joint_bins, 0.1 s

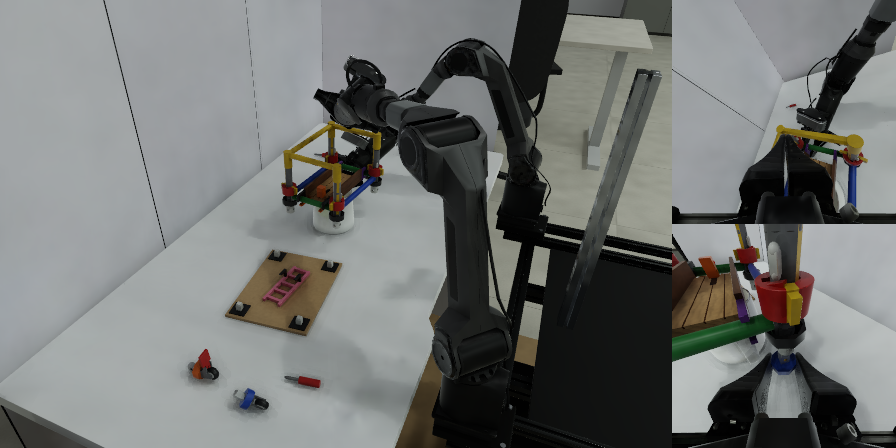R joints -1 119 -57 -84 -54 37, 415 -154 42, 42 79 -45, 88 -48 -1, 28. L joints -44 106 -92 -31 22 70, 375 -107 245, 47 -74 -47, -85 -24 -47, 0. Camera -31 842 643, 34 -77 -55, -91 -41 0

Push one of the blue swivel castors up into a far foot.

128 128 128 128 128 128 43 130 137 114 127 137 114 0
